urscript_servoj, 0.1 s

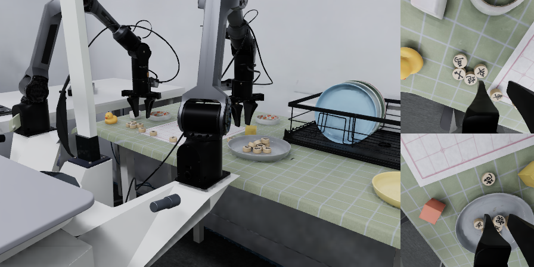R joints 18 114 -74 0 53 -46, 360 -195 79, 0 0 -100, 88 -47 0, 32. L joints -16 112 -65 0 46 -38, 331 190 54, 0 1 -100, 27 -96 -1, 38. Camera -567 -676 372, 79 54 -30, 57 -82 0
servoj([0.3070, 1.9908, -1.2998, -0.0086, 0.9295, -0.7989]) # right
rq_move(174) # right
servoj([-0.2848, 1.9510, -1.1361, 0.0072, 0.8087, -0.6594]) # left
rq_move(159) # left

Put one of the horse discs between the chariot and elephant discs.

servoj([0.2211, 1.9088, -1.1851, -0.0050, 0.8901, -0.8014]) # right
rq_move(177) # right
servoj([-0.1835, 1.9766, -1.1616, -0.0068, 0.8200, -0.6950]) # left
rq_move(157) # left
